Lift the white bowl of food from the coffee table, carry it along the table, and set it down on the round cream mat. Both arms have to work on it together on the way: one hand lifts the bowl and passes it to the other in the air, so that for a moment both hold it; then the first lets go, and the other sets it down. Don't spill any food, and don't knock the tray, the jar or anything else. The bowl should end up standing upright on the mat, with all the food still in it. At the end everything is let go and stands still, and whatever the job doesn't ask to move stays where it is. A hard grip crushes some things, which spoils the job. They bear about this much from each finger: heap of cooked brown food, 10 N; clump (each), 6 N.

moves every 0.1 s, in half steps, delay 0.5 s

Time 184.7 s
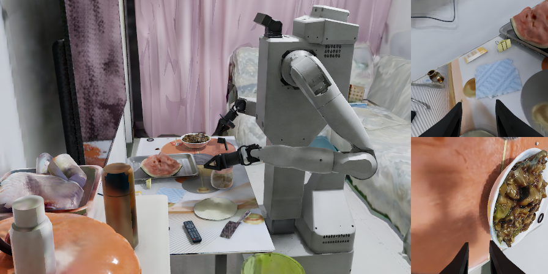C520 R516703821438577489424437487021e648670782 L499681652407534517528533590034e658669632

R506512503
R508512503
R508512503
R508512503
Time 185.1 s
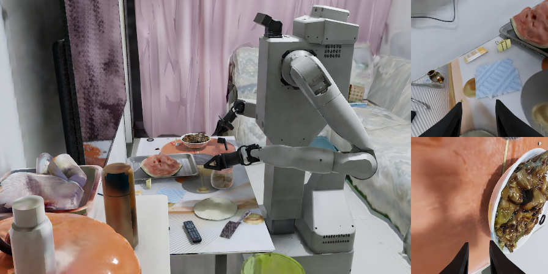C520 R514705821438577489424437487021e647671782 L499681652407534517528533590034e658669632

R506508501
R504504500
hold
hold
R492500499
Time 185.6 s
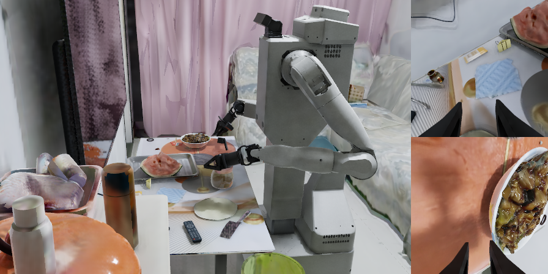C520 R514706821438578489424437487021e646672782 L499681652407534517528533590034e658669632

R480496496
R472494495
R472494495
R478500498e486504517
R480506498e488504517
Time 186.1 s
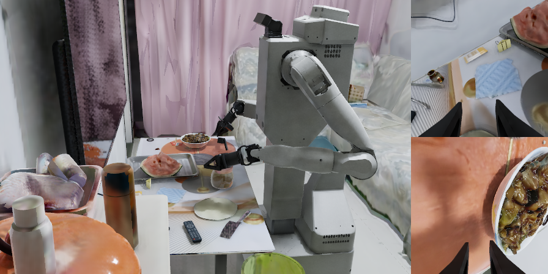C520 R514707821439578489423438487021e646672782 L499681652407534517528533590034e658669632

R482510500
R482512500
R482514496
R484514496
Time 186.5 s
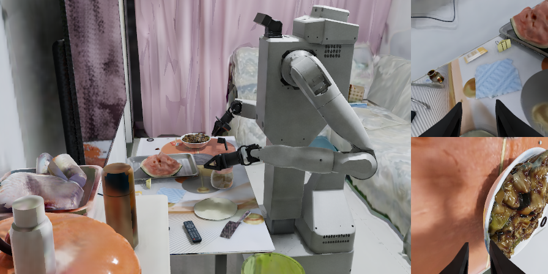C520 R510706820439578489423438487021e643673783 L499681652407534517528533590034e658669632

R484512498500500500494
R484512498500500500494
R484512498500500502494
R486512498
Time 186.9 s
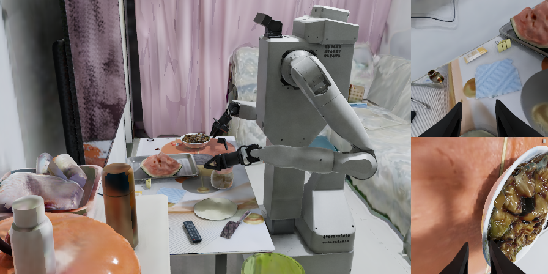C520 R507709819440579490422439487021e640674785 L499681652407534517528533590034e658669632

R490510499
R492508497
R494504497
R496502498
